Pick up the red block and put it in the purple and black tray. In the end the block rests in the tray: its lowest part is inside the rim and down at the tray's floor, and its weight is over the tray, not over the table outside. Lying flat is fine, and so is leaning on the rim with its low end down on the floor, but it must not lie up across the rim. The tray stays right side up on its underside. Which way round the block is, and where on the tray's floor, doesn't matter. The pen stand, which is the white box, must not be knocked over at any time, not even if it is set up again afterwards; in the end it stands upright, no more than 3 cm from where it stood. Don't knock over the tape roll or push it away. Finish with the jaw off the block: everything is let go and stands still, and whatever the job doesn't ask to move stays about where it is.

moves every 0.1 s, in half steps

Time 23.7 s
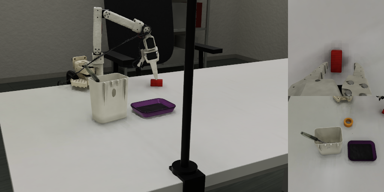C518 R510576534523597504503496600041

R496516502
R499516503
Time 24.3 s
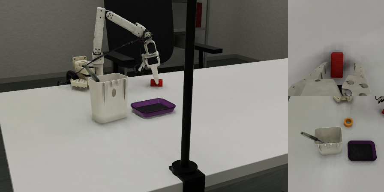C518 R511580535522597504503496600041

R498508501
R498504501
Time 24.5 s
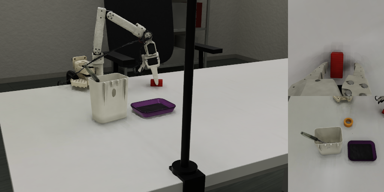C518 R511580535522597504503496600041

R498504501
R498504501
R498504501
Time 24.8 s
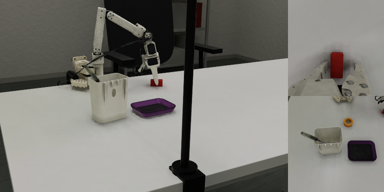C518 R511581535522598504503496600041

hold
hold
